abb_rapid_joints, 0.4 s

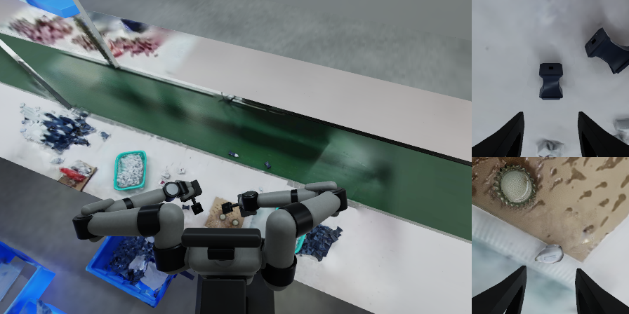R joints -52 45 -93 -132 -7 69 -42, 246 -69 47, -1 1 -100, 98 21 -1, 38. L joints -36 78 -68 -134 -62 -1 -63, 329 195 59, 23 11 -97, -45 89 -1, 42. Camera -136 -44 1198, 50 2 -86, 0 -100 -2
T_ROB_R: MoveAbsJ [-52.3,44.5,-93.0,-131.8,-7.2,68.8,-42.1], vmax, fine, tool0;
T_ROB_R: g_MoveTo 38.2;
T_ROB_L: MoveAbsJ [-35.8,77.5,-68.3,-134.2,-61.7,-0.9,-62.8], vmax, fine, tool0;
T_ROB_L: g_MoveTo 42.2;

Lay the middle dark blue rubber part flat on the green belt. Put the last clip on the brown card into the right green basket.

T_ROB_R: MoveAbsJ [-53.1,44.2,-93.4,-131.4,-5.9,68.5,-41.4], vmax, fine, tool0;
T_ROB_R: g_MoveTo 39.0;
T_ROB_L: MoveAbsJ [-34.6,76.8,-68.5,-133.0,-63.1,-0.7,-62.0], vmax, fine, tool0;
T_ROB_L: g_MoveTo 42.4;
